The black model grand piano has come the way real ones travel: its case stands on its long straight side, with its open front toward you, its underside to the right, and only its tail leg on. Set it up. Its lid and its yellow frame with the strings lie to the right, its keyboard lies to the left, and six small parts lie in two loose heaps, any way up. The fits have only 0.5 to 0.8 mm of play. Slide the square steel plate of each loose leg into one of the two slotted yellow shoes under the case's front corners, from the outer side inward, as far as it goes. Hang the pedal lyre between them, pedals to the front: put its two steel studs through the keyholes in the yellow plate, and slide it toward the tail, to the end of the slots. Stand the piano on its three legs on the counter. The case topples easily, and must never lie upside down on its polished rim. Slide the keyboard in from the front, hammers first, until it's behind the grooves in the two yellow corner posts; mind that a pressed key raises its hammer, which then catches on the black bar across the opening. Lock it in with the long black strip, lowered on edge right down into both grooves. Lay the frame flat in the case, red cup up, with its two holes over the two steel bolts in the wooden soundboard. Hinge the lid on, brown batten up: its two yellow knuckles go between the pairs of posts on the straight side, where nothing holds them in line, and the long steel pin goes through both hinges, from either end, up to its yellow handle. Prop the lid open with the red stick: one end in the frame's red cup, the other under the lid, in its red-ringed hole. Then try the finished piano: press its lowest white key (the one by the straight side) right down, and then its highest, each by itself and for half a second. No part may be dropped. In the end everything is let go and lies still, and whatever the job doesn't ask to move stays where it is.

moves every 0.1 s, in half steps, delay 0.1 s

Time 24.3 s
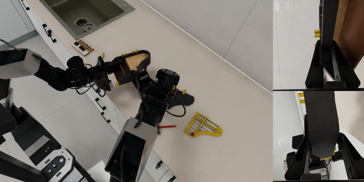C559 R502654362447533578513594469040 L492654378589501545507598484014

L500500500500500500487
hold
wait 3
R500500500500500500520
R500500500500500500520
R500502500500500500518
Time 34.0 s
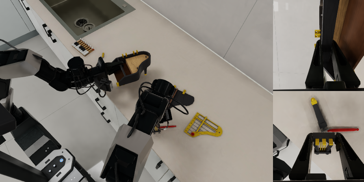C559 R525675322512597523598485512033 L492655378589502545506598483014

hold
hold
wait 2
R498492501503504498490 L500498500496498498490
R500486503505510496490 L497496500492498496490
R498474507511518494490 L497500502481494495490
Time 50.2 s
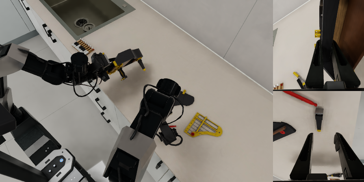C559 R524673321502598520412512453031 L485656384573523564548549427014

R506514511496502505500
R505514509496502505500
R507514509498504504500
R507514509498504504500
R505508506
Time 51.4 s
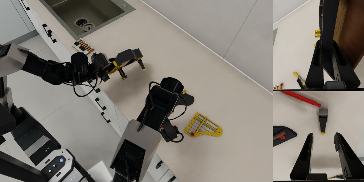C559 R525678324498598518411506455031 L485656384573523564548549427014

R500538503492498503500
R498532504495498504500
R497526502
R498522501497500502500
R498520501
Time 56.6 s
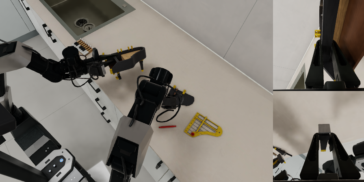C559 R514672339491592538501538408014 L486652386590506544517587453014

R483488513511466489490
R483486513513468487490
R483486513513468487490
R481486512513466487490
R481486512515466486490
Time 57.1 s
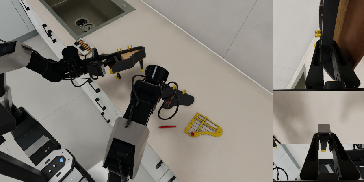C559 R510669343489589545533546417014 L486652386590506544517587453014

R481486512515468486490
R480486510515468486490
R480486510515468486490
R480486510515468486490
R480484510513468485490
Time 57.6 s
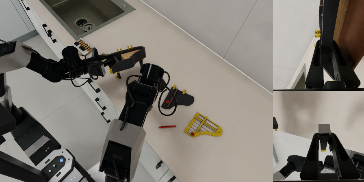C559 R506666346486584552561548437014 L486652386590506544517587453014

R480484510513468485490
R480484510515468486490
R482484509516470485490
R481486507515470483490
R479484506515468483490
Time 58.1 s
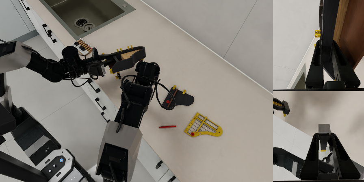C559 R501662348483580558582544463014 L486652386589506544517587453014

R478484507515468483490
R481484507517470482490
R479484506517470482490
R479482506517472482490
R478482504517472482490
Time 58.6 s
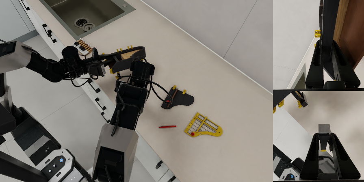C559 R497659350480575563594532493014 L486652386589506544517587453014

R478482504517470482490
R478484504517470482490
R481484505517474482490
R481486502515478483490
R486488501511482489490
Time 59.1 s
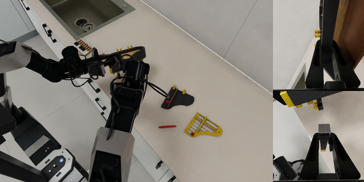C559 R492655352476569568597515519014 L486652386589506544517587453014

R487490500510484490490
R488490501510484487490
R486490501511482489490
R488490501508486491490
R494494499505492494490
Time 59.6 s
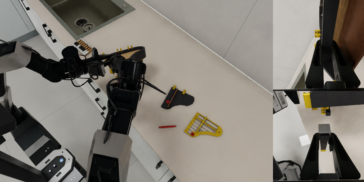C559 R489653352473566570594504533014 L486652386589506544517587453014

R497496500503496498490
hold
hold
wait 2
R498502507
R495502514
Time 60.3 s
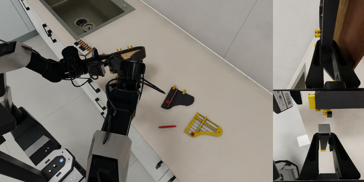C559 R489652352472566570594502535014 L486652386589506544517587453014

R495504516
R496506511
R496506511
R495502514
R493502518
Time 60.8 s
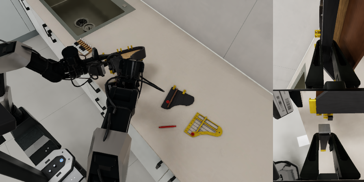C559 R488653355472565570593502536014 L486652386589506544517587453014

R497504512497500500490
R498504507
R500502503
hold
hold
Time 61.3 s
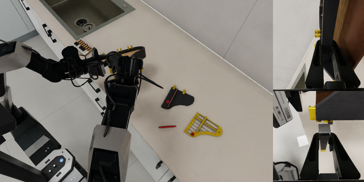C559 R487653356472566570593502536014 L486652386589506544517587453014

hold
R500502503
hold
R501500504
R498498504
R497498510
R496500511
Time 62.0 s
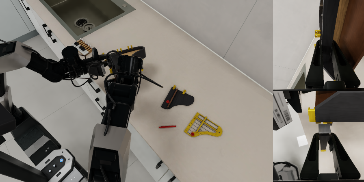C559 R487653357472566570593502536014 L486652386589506544517587453014

R495504514
R494506515500502500490
R495508509
R495506509 L502498496
R496506508 L502498493
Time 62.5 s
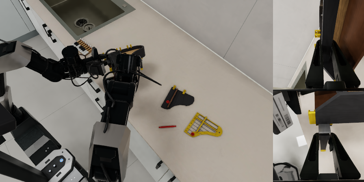C559 R487653359473566570594501534014 L485652387589507546518587454014

R495508506 L502498493
R495506506 L502498493
R495504506 L502498493
R495504506 L502498493
R495506506 L504498495
R495506506 L504498495
R496504505 L504498495
R496502505 L502498493
R496502505 L502498493
R496502505 L502498493
R496502505 L502496493
R495502506 L502496493
R496502505 L502498493
R496502505 L502498493
R496502505 L502498493
R498500504 L502496493
R500498500 L502496493
R501498494 L502496493
R503494490 L504498495
R505494494 L502498496
R506500498503496500490
R507504502
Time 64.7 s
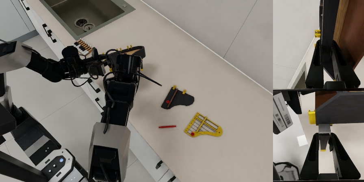C559 R487653358472566570593502536014 L485652386589506545517587453014

R505506504
R505504504
R507502502
R506502501
R506504501
R506502501
R504502502
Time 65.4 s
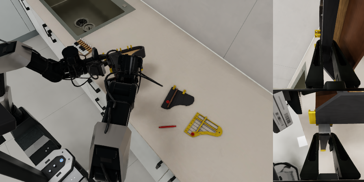C559 R487653359471566570593502537014 L485653387589507545517587453014

R504502502
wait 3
R503502498
R505500494
R505500494
R504500495
R502500496
R502500496
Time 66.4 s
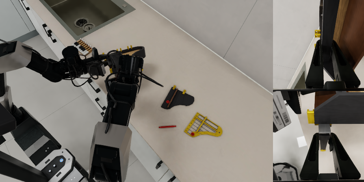C559 R487653358471565570593502537014 L485653386589507545517587453014

R502500496
R502500496
R502500496
R502500496
R500500497
hold
R499498498 L498504507
R499498498 L498504507
L498504507
R495496494 L498504507
R493494488499502498490 L499504506
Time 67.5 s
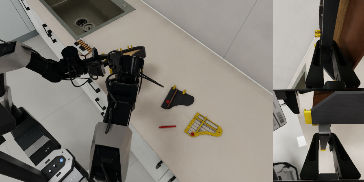C559 R488654358471566570593502536014 L486652386590506544518587453014

R494492489 L499506506
R494490492 L499510506
R498490497 L498512504
R499492498 L500510503
R499494498 L498510501
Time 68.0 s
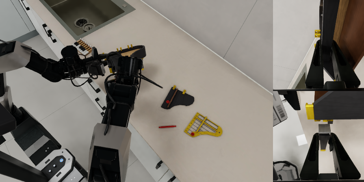C559 R487654357473567569593501536014 L486651386590505544518587453014

R499492498 L500508500
R499494498 L500506500
R499496498
R500498500
hold
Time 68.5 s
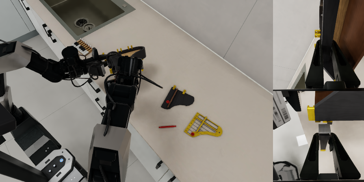C559 R487654357473567569593501535014 L486652386590506544517587453014

hold
R501498502
R502496503
R501496504
R499494506
R496500508
R494502512
R495504514
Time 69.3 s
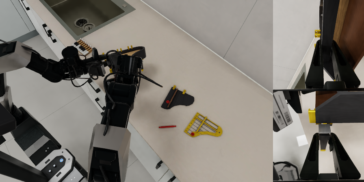C559 R487653358473566570594501535014 L486652386589506544517587453014

R495506516
R496506511
R496506508
R496506508 L502496496
R496506508 L502496496
